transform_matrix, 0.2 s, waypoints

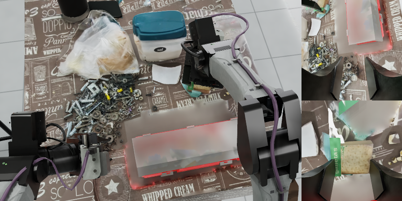R 480 -121 27, 41 -4 -91, -15 -99 -2, 58. L 236 117 148, 30 -83 -46, -91 -11 -41, 38. Camera -1 -1 868, 45 3 -89, 1 -100 -2
right matrix: 0.899 -0.147 0.412 0.480 -0.144 -0.989 -0.039 -0.121 0.413 -0.024 -0.911 0.027; gripper: 0.058
left matrix: -0.291 -0.907 0.304 0.236 -0.542 -0.105 -0.833 0.117 0.788 -0.408 -0.461 0.148; gripper: 0.038

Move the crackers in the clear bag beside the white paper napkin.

right matrix: 0.866 -0.181 0.466 0.494 -0.156 -0.984 -0.091 -0.129 0.475 0.006 -0.880 0.023; gripper: 0.054
